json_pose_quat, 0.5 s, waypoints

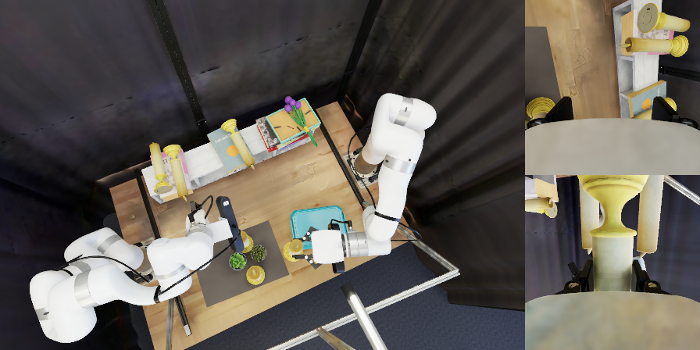R -237 -33 358, 35 92 -18, -94 35 -1, 40. L -29 214 405, 48 -6 -87, 87 -9 49, 89. Camera -294 112 1481, 29 -13 -95, -41 -91 0
{"right": {"position": [-0.237, -0.033, 0.358], "rotation": [0.531, -0.440, 0.628, 0.361], "gripper": 0.040}, "left": {"position": [-0.029, 0.214, 0.405], "rotation": [0.190, 0.718, 0.649, 0.165], "gripper": 0.089}}

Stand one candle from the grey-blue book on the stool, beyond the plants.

{"right": {"position": [-0.261, -0.051, 0.360], "rotation": [0.523, -0.458, 0.601, 0.395], "gripper": 0.000}}
